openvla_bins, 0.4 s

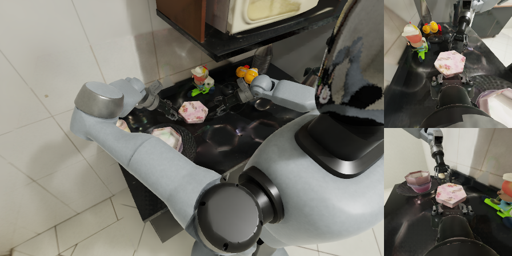R 74 -83 1035, -85 37 38, -5 -76 65, 64. L -58 -66 1009, 60 27 75, 40 71 -58, 64. Camera 811, 0 -64 -77

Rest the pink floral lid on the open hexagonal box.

98 128 66 129 107 104 157 101 138 54 127 109 103 159
